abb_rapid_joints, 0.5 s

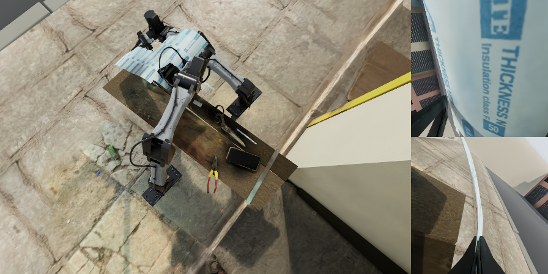R joints 6 171 143 9 -78 -55, 610 -83 99, 10 99 -7, 80 -4 60, 2. L joints -69 117 116 -71 -54 22, 286 -53 280, 83 12 -55, -55 -8 -83, 73. Camera -110 132 1077, 12 -14 -98, -72 -69 1
T_ROB_R: MoveAbsJ [5.9,170.8,143.0,8.9,-77.7,-55.1], vmax, fine, tool0;
T_ROB_R: g_MoveTo 2.4;
T_ROB_L: MoveAbsJ [-68.7,117.3,116.5,-70.8,-54.4,22.2], vmax, fine, tool0;
T_ROB_L: g_MoveTo 73.1;

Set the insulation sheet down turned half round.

T_ROB_R: MoveAbsJ [5.9,170.6,142.7,9.3,-78.1,-54.5], vmax, fine, tool0;
T_ROB_R: g_MoveTo 0.1;
T_ROB_L: MoveAbsJ [-68.5,116.2,115.7,-70.4,-53.7,22.7], vmax, fine, tool0;
T_ROB_L: g_MoveTo 57.3;
